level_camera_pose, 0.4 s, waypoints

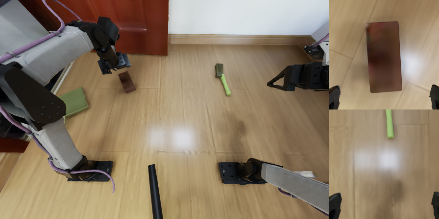R 401 261 212, -1 89 46, 100 2 -2, 90. L -257 404 434, -13 92 38, 92 -2 39, 90. Camera 567, 0 91 42, 100 0 0
R600565303499589546600502498090 L436601359487592538592498539090

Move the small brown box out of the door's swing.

L435605360485594530590500543090
